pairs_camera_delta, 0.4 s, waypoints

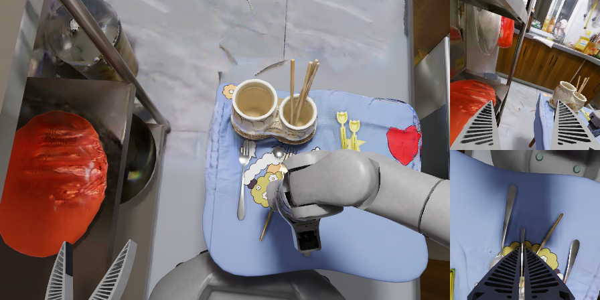R 139 112 826, 7 18 98, -99 17 4, 4. L -211 163 623, 12 -81 57, 93 -11 -35, 119. Camera 857, -7 -22 -97

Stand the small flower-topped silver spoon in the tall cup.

R: position x=-2 y=-2 z=-30 rotation rx=+0.1 ry=-0.1 rz=+0.3 grip=-4
